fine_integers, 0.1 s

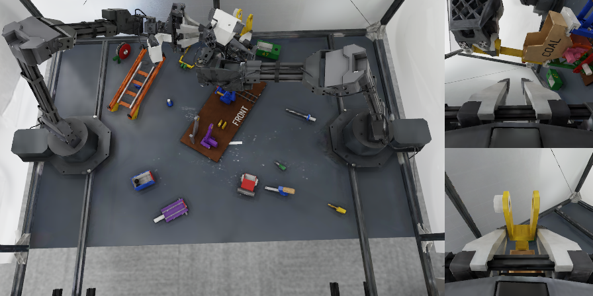R 244 -73 267, 80 -53 -27, -55 -84 0, 38. L 286 40 219, -14 -99 -6, -20 8 -98, 19. Camera -319 -13 968, 30 1 -95, -2 -100 -1
24377,-7270,26663,21691,-6430,16361,3794,28554,3957,21936,712,-21248,19780,1922

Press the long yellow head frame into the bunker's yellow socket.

24624,-6930,26799,21696,-6462,16374,0,28553,3956,21932,731,-21249,19782,1878
